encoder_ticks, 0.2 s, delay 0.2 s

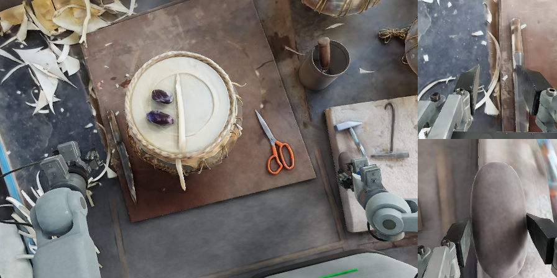R joints -37 47 -60 103 91 -2 71, 289 -206 71, 37 -22 -90, -5 -98 21, 54. L joints 52 -30 -7 -68 -60 36 6, 529 573 192, 56 4 -83, 6 -100 0, 39. Camera 339 254 1081, 15 -4 -99, -24 -97 0
1621,2583,1362,3215,3083,2020,2856,54,2637,1708,1964,1278,1367,2454,2118,39

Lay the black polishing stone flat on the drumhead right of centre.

1642,2554,1375,3299,3110,1999,2912,14,2637,1708,1964,1278,1367,2454,2118,38
